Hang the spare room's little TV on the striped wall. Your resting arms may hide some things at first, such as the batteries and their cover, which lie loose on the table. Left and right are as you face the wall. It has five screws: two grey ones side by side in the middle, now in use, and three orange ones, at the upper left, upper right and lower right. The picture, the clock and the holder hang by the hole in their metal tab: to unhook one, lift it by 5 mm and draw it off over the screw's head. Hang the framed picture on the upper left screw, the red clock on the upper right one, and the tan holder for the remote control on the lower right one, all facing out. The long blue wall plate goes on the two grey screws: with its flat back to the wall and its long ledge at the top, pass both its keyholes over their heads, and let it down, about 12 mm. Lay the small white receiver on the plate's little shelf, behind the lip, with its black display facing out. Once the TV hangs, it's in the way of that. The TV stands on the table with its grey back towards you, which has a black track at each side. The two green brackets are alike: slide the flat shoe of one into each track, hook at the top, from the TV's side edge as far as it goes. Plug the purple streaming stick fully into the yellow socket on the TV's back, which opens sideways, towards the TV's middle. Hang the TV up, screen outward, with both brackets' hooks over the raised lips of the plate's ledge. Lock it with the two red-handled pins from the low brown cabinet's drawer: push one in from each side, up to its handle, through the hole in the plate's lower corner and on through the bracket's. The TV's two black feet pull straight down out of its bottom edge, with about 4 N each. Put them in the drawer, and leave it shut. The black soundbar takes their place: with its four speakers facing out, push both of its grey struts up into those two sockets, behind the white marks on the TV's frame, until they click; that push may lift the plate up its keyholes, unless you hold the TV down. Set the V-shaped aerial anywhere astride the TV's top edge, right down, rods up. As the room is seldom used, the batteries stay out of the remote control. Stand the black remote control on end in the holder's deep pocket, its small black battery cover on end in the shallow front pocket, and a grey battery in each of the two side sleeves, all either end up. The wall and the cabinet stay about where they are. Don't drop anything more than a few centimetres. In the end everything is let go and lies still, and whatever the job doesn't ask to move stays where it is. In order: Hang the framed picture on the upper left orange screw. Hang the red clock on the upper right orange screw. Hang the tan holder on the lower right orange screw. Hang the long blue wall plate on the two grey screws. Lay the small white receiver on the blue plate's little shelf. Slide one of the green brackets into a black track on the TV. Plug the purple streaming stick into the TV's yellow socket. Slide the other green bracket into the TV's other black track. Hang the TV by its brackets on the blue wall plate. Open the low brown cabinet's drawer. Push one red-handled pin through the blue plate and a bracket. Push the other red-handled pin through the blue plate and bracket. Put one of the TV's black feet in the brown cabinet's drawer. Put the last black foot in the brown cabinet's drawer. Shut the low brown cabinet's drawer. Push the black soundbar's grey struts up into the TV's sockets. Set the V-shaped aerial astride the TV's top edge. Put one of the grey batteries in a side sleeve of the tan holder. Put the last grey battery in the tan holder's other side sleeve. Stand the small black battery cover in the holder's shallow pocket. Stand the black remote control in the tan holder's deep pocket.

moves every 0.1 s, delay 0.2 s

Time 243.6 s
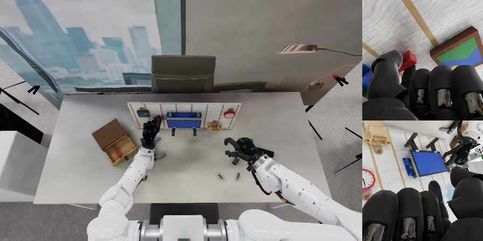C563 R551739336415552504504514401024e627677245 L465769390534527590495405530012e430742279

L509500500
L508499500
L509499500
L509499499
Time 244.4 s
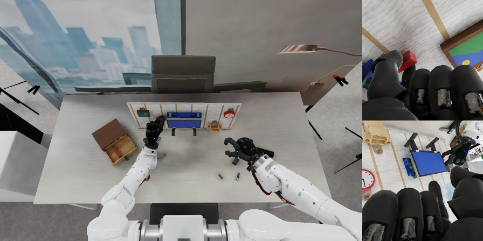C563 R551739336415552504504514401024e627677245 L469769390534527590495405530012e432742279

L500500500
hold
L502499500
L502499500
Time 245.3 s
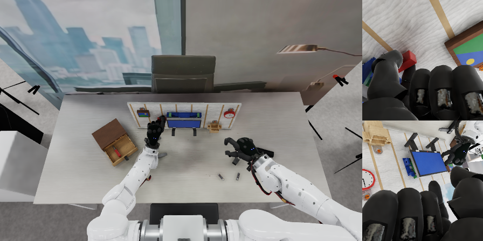C563 R551739336415552504504514401024e627677245 L471769390534526590494405530012e433742279

L510498499
L508499499
L508499499
L500500500500500500492
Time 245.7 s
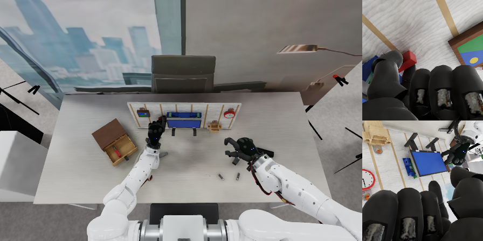C563 R551739336415552504504514401024e627677245 L472769390534527590494405530012e433743279

hold
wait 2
L501500500500500500517
L502500500500500500517
L502500500500500500511
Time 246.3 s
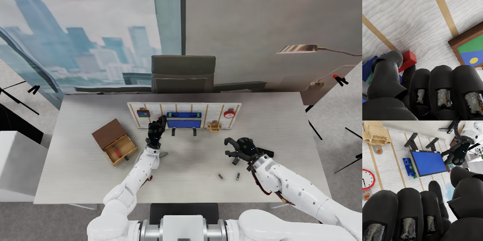C563 R551739336415552504504514401024e627677245 L472769390534527590494405530012e434743279

L502500500
L499497494
L496494490
L496497491
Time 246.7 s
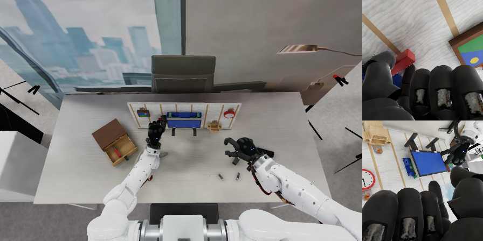C563 R551739336415552504504514401024e627677245 L472768390534526590493405530024e432743278

L496497492
L497497492
L496497492
L497498493
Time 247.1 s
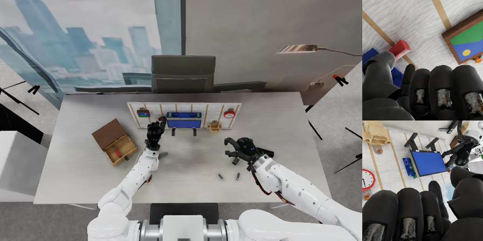C563 R551739336415552504504514401024e627677245 L470766387534526590493405530024e428743275

L496498493
L496498493
L497498494
L499499496e499503493
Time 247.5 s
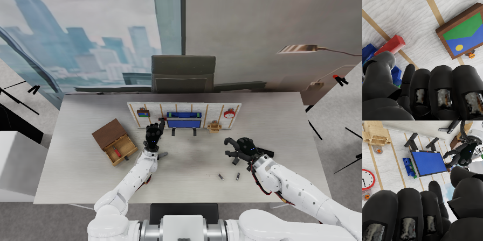C563 R551739336415552504504514401024e627677245 L469765384534526590493405530024e424744272

Le502503495
L497501500
hold
hold
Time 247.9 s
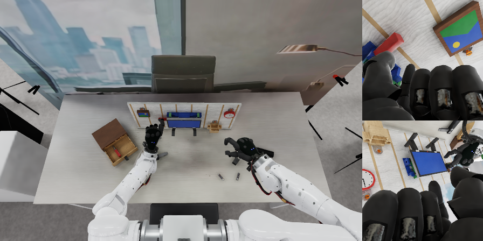C563 R551739336415552504504514401024e627677245 L469765383534527590494405530024e423744270

hold
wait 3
L494498497497502502500
L488497494494504504500
L479498489491506507500
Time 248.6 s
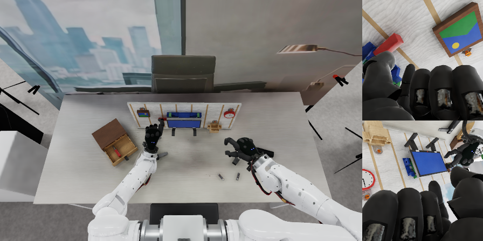C563 R551739336415552504504514401024e627677245 L468765383535529589495406532024e420743269

L476500486489508508500
L472503485488509509500
L472505484487510510500
L470507484487509511500
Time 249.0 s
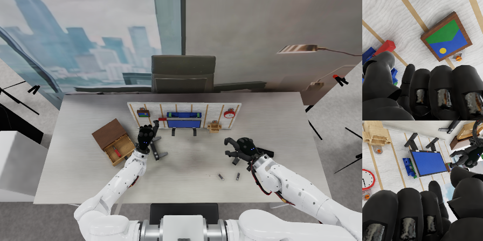C563 R551739336415552504504514401024e627677245 L459765379540545580508412546024e404735264

L470508484487509510500
L470510485487509510500
L469511486487509510500
L469511486487508510500
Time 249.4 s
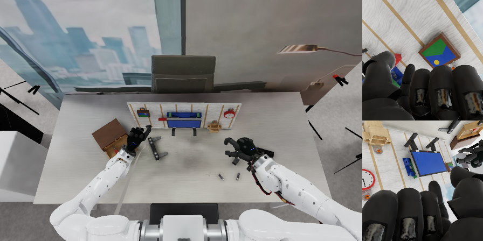C563 R551739336415552504504514401024e627677245 L449768373543563565525423559024e391724261

L469512487487508510500
L470512487487509510500
L468512488487508511500
L468513488488508510500
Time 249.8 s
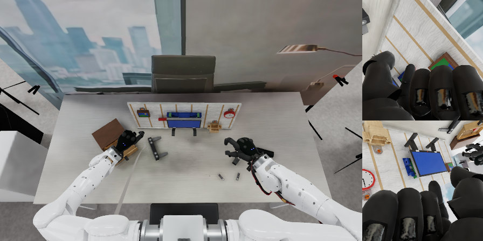C563 R551739336415552504504514401024e627677245 L437775366540582542545443569024e384713259

L468514488488508510500
L468515488487508510500
L469515489487508510500
L481508495493504506500
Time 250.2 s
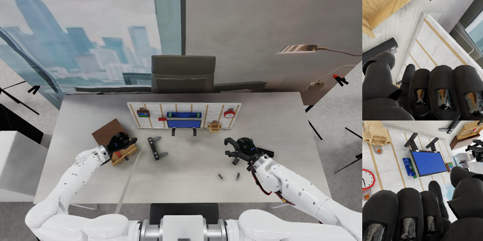C563 R551739336415552504504514401024e627677245 L425781359532593520561464571024e381708261

L482509496494504505500
L479516490490507507500
L482511495492504505500
L487508498494503504500
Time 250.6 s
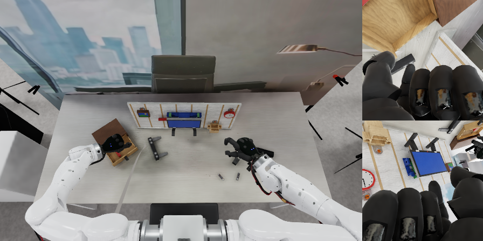C563 R551739336415552504504514401024e627677245 L416787355523597504570481568024e382707264

L487512495494504505500
L487512495495503504500
L490509496495503503500
L494505498497502502500
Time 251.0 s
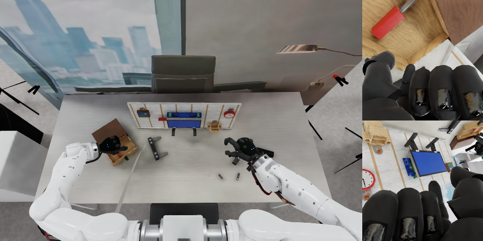C563 R551739336415552504504514401024e627677245 L411791353517598496574490566024e383708267

L496504501499501501500
L495506499498501502500
L495506498497501502500
L496505498498502501500
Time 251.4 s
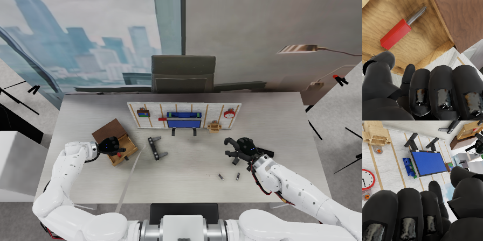C563 R551739336415552504504514401024e627677245 L408794352514599491576495564024e385709270

L496505499498502501500
L496505499
L497503499499501501500
L498502499
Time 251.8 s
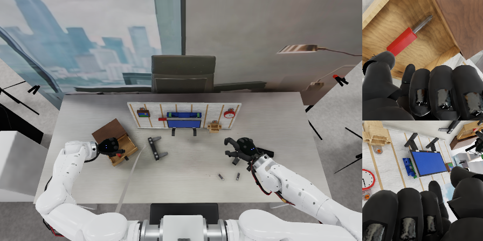C563 R551739336415552504504514401024e627677245 L407796351512598487578498563024e386710272

hold
hold
hold
L500503500
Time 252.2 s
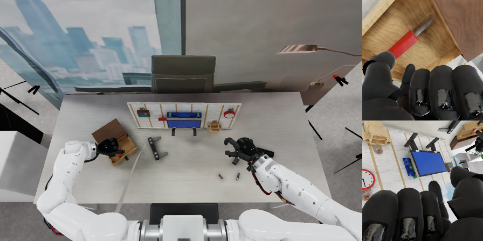C563 R551739336415552504504514401024e627677245 L406796351512598487578499562024e387710273

L500506500
L500506501
L501506501
L501506501500501501500
L500505500
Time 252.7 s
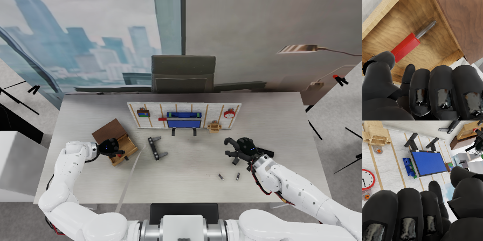C563 R551739336415552504504514401024e627677245 L406799351512598487578499562024e388711274

L500505501
L500507500
L500505500
L500506500
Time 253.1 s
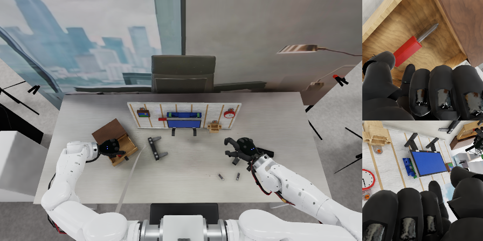C563 R551739336415552504504514401024e627677245 L406801351511598486579500562024e389712275

L500507500
L501506500
L500504500
L500504500
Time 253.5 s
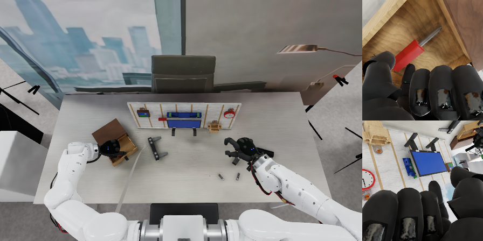C563 R551739336415552504504514401024e627677245 L406803351511598486579500562024e390713276

L500504500e504507500
L500504500e504507500
L500500500
L500500500
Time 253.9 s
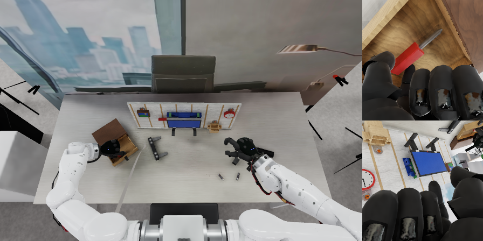C563 R551739336415552504504514401024e627677245 L406804351510599487579500561024e391715276

L499500500
hold
L499500500500500500475
L500500500500500500475
